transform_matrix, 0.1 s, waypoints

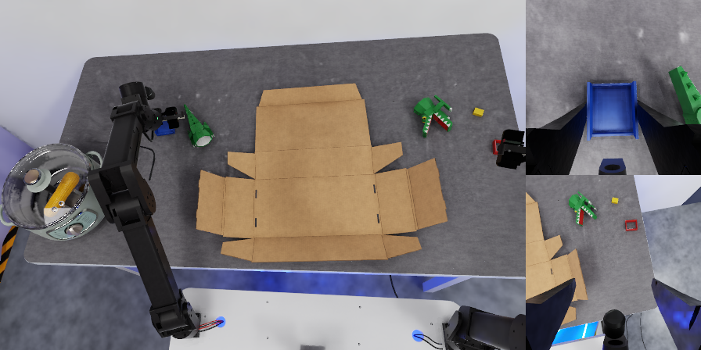R 286 -381 315, 43 -10 -89, -22 -98 1, 88. L 564 451 28, 48 6 -87, 13 -99 0, 56. Camera -13 2 944, 40 14 -91, 4 -99 -13
right matrix: 0.873 -0.221 0.434 0.286 -0.195 -0.975 -0.104 -0.381 0.447 0.006 -0.895 0.315; gripper: 0.088
left matrix: 0.867 0.132 0.480 0.564 0.116 -0.991 0.065 0.451 0.485 -0.001 -0.875 0.028; gripper: 0.056

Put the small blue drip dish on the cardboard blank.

right matrix: 0.873 -0.228 0.431 0.287 -0.201 -0.974 -0.109 -0.381 0.444 0.009 -0.896 0.315
left matrix: 0.869 0.145 0.473 0.564 0.126 -0.989 0.073 0.450 0.478 -0.004 -0.878 0.030; gripper: 0.015
